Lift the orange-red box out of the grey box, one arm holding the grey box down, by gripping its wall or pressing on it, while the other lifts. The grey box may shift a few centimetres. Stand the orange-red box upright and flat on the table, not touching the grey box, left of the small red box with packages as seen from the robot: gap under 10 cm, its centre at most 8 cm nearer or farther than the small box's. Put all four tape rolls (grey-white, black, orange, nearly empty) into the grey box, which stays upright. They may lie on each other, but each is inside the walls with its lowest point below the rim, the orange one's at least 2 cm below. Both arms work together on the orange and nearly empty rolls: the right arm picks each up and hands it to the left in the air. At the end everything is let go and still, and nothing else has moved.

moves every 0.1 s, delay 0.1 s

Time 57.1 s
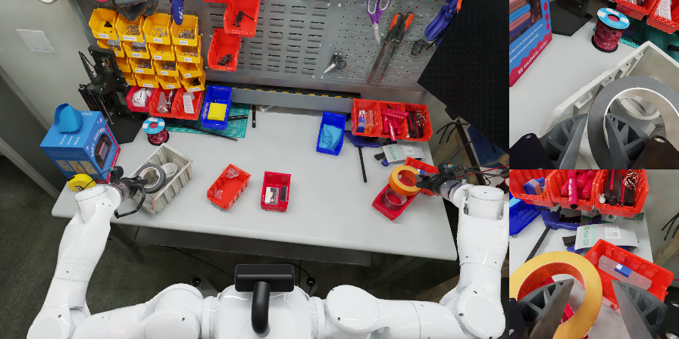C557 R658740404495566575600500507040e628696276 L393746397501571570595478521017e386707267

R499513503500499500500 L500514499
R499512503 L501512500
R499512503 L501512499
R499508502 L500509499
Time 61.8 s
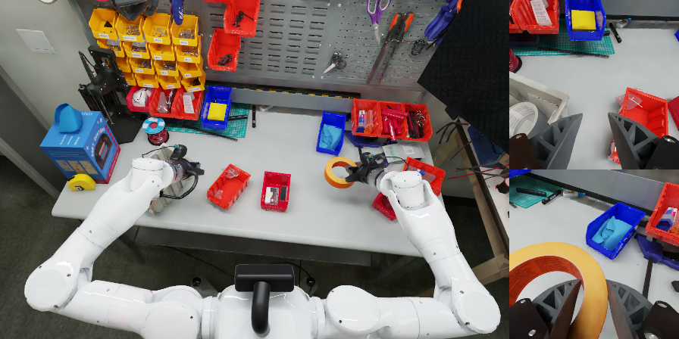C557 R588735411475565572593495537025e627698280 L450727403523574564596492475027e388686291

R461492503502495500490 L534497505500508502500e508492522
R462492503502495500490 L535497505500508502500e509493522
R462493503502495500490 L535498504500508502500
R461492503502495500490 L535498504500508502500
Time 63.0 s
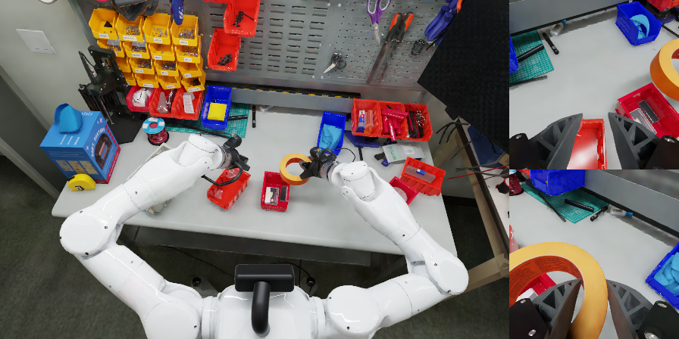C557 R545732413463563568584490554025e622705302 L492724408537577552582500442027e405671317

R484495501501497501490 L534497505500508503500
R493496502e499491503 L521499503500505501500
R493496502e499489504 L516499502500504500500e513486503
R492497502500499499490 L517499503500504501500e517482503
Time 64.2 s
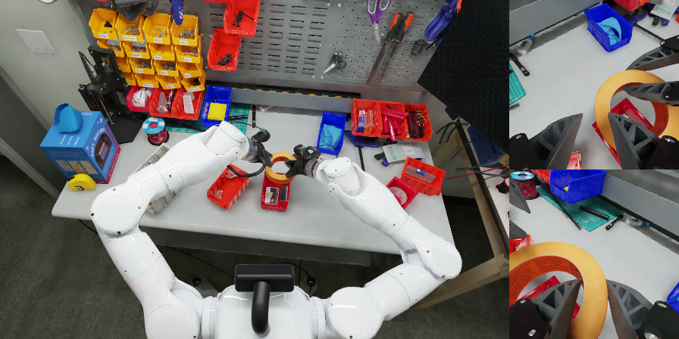C557 R532730414460563566580489559025e618700310 L513722411541579546571504429027e422659324

R501497501 L507500501500502500500e510490499
R500497501e502490497 L508500501e512487498
R500498501e502489497 L505498502500501501500
L504498501
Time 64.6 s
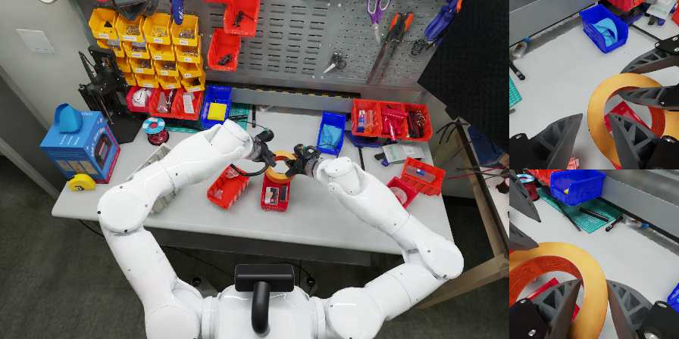C557 R532730414459562567580489559025e618699310 L516722411542579545569504428027e426657325

hold
Le503496498
Le502496498
hold
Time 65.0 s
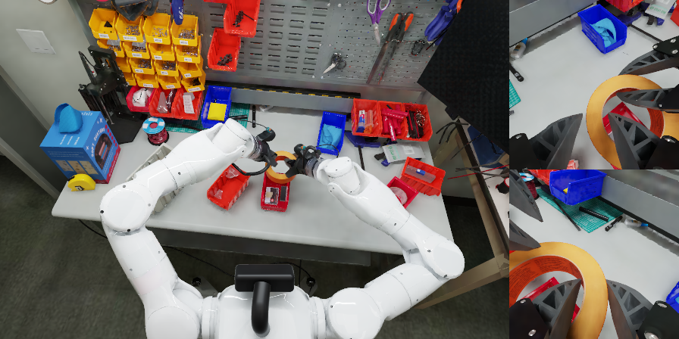C557 R532730414460563567580489559025e618698310 L517722411542579545568505427027e427656325

hold
hold
hold
L502504501500500500514
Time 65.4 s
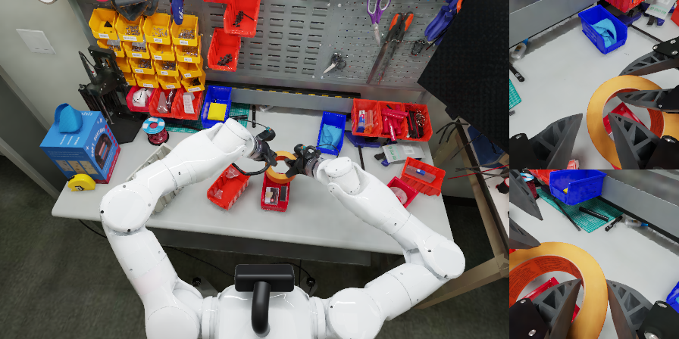C557 R532730414460563567580489559025e618698309 L517722412542579545568505427027e427655325

L504507503500500500514
L504511504499500500507
L503511504
L503510503e508496501
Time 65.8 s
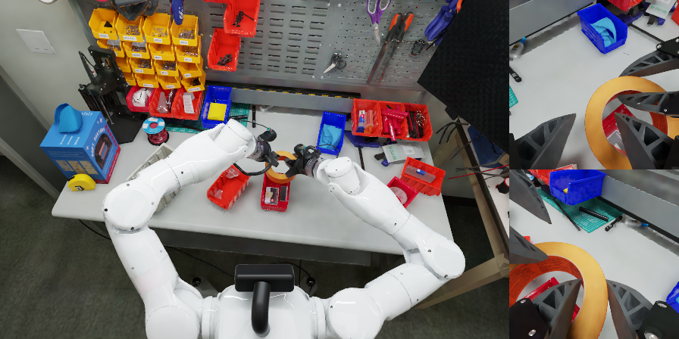C557 R532730414460563567580489559025e618698309 L518724413542579544568504427041e429656326

L503509503e509494500
L501507503
L501506503
L501507502
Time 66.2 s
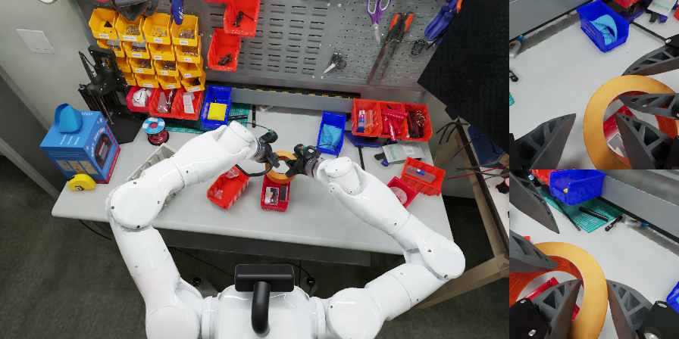C557 R532730414460563567580489559025e618698309 L519727414542579544568504427041e431655326

L501508502
L501505502
L500503501
hold
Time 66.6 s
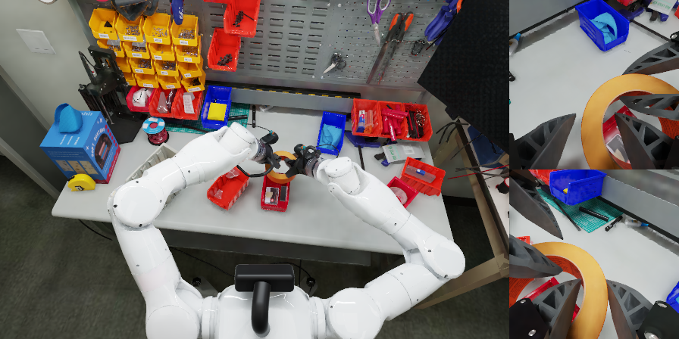C557 R532730414460563567580489559025e618698309 L520729414542579544568504427041e432656327

hold
hold
L499501500500500500460
L499501500500500500460
L500500500500500500474
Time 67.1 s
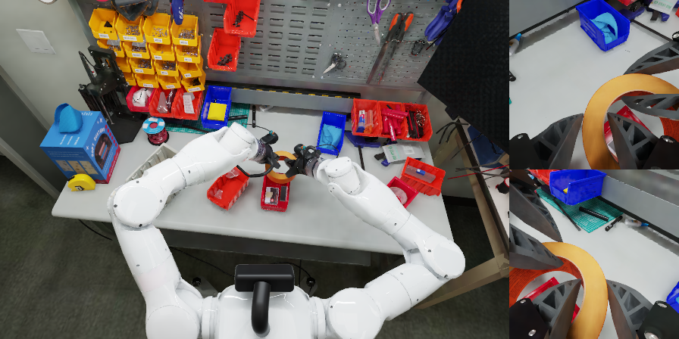C557 R532730414460563567580489559025e618698309 L520729414542579544568504427024e432656327

L501500499500500500478
L501500499500500500478
L501500499500500500478
hold
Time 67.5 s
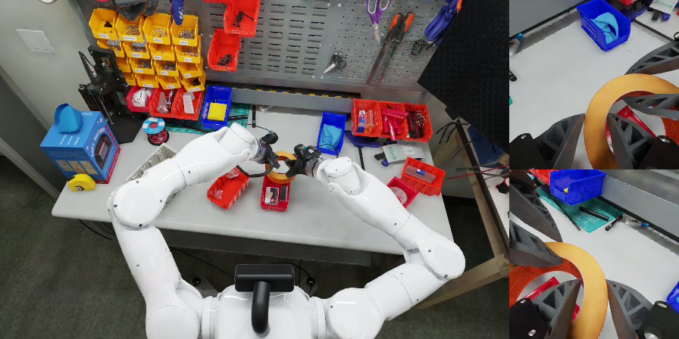C557 R532730414459563567580489559025e618698309 L519730415542579544569504427023e432656327

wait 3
R500499500500500500514
R500499500500500500510
R500499500500500500507
L498498503
L498498503
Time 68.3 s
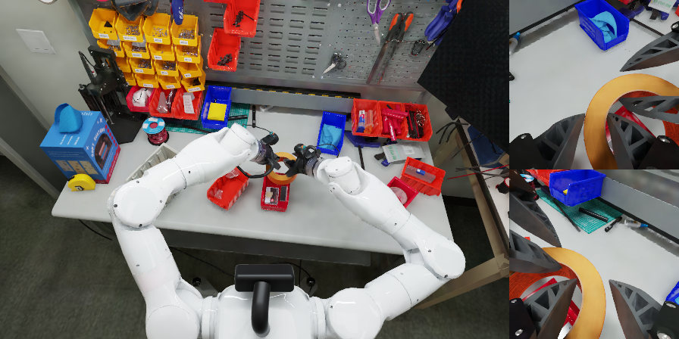C557 R532729415459562567580489559034e619698309 L520730414542579544568504427023e432656327

L499499502
R503492494
R506483489
R514478487
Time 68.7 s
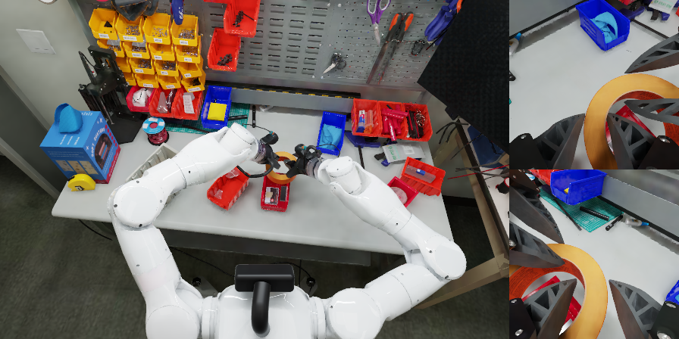C557 R533728413459563566580490559034e619697308 L520730414542579544568504427023e432656327

R521481485500500500500
R528493487498501499500 L489500499500498499490
R530502490497501499500 L478500497500495498490
R532507491497501499500e508495478 L468500496501492497490
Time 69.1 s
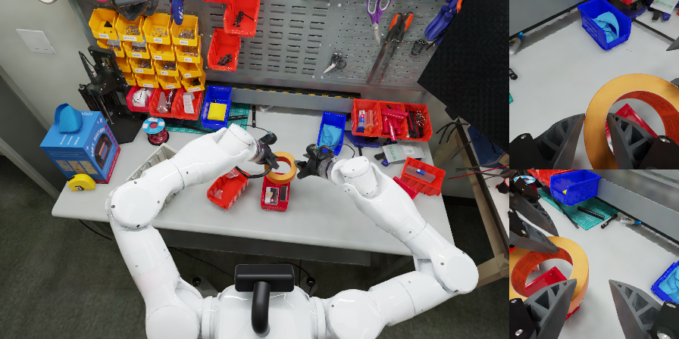C557 R542723407460564565580490559034e623696301 L517730414542579545570504429023e429656326

R534508492497502499500e507495478 L466500494501492496490
R534509493496502498500 L465500493500492496490
R533509492496502498500 L465500493500491496490
R534508492496502499500 L466500493501492496490
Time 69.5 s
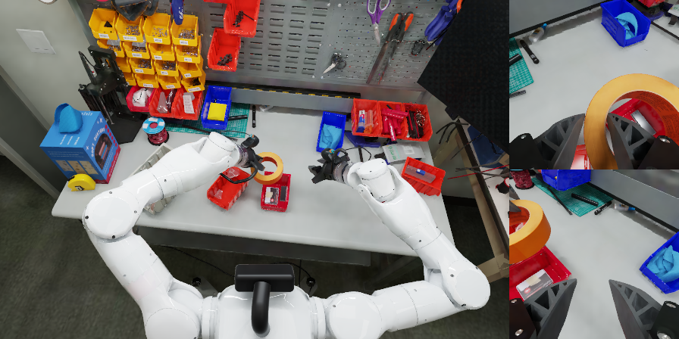C557 R555726404462568563581492558034e625695292 L503730412539576551578501438023e418657319

R534509492496502499500 L466500493501492496490
R534509492497502499500 L465500494500491497490
R533509492496502499500 L466500494500492496490
R533509492496502499500 L466500494501492496490
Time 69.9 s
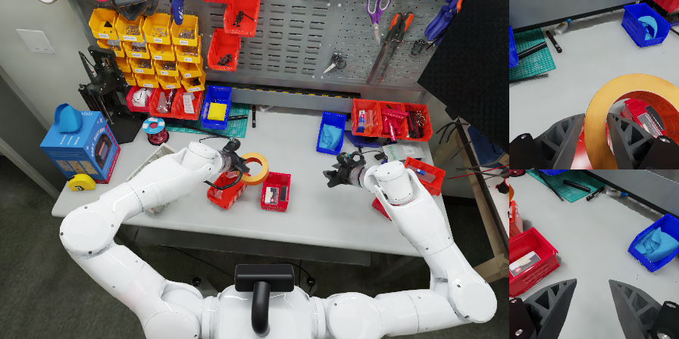C557 R569729400465572560582493557034e627696286 L489730410536574557585498448023e407660311

R533509492497502499500 L465500494501491496490
R534509492496502500500 L466500493501492496490e476521478
R533508492496502500500 L466500493501492496490e477524478
R534508492497502499500 L467500493500492496490
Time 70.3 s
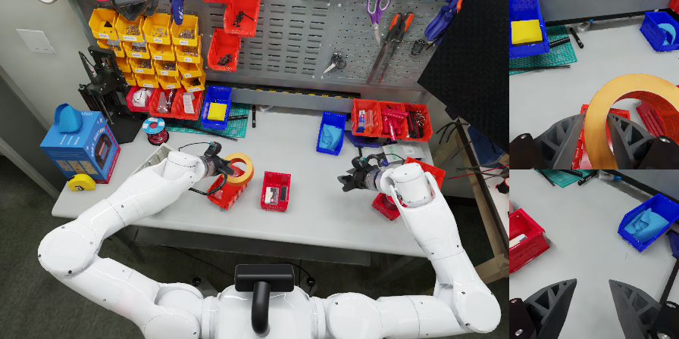C557 R582733397467576556583495555034e627697281 L474730408533571562591494459023e398667301

R534509492497502499500 L467499493500492496490
R533509492496502499500 L466499494501491496490
R533509492496502499500 L466500494501491496490
R533509492496502500500 L467500494501492496490
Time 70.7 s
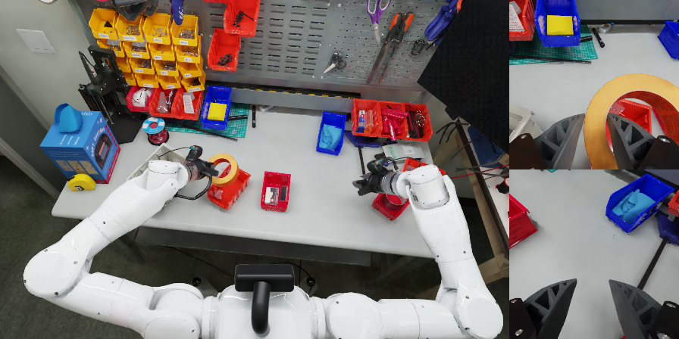C557 R595736394470579553584496554034e628697278 L459730406528569566595490470023e391676292

R534509491496502499500 L467500494501492496490
R534509491497502499500 L467500494501492496490
R533508492497502499500 L467500494501492496490
R534508492496502499500 L466499494501491496490
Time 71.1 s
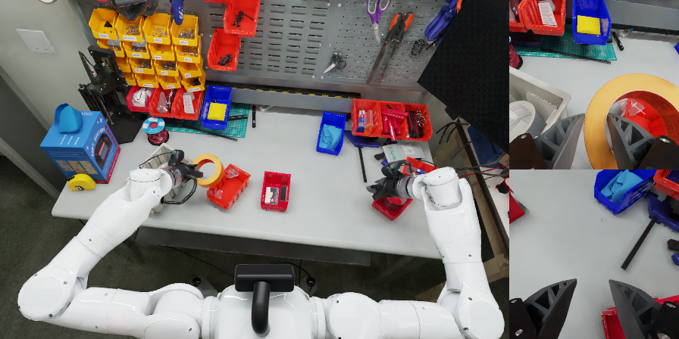C557 R609739390472582550585497553034e628697276 L445730403523567570597486482023e386687283

R533508492496502500500 L467499495501491496490
R527506494 L468499495502492496490
R522505495498501499500 L467499495502492496490
R516505496 L467499494501492496490
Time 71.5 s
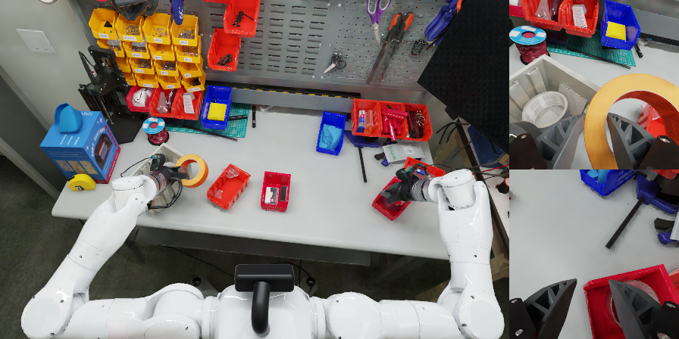C557 R621742387473584546586499551034e628697276 L431731401517565574598481494023e385698275

R512503497499500500500 L466498495501492496490
R511503497498500500500 L465498495501491496490e502512484
R511503497 L465498495501491496490e502508484
R510503498499501499500 L465502494501492497490
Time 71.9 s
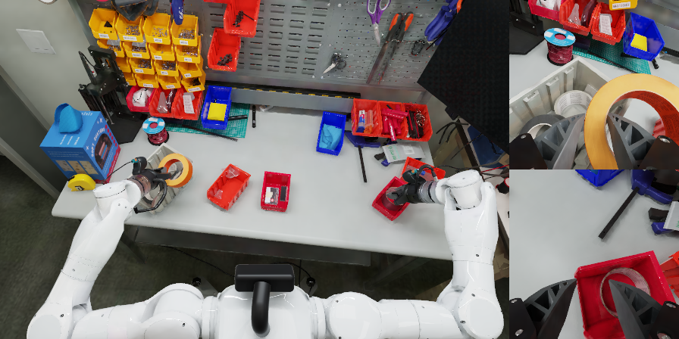C557 R626743386474586545586500551034e628697277 L416730399511563577597476505023e386706269

R511504497 L465503494501492496490
R511503497498500500500 L470501495501492496490
R511504496 L475500496500493497490
R506502499 L487500497500497498490e500496493
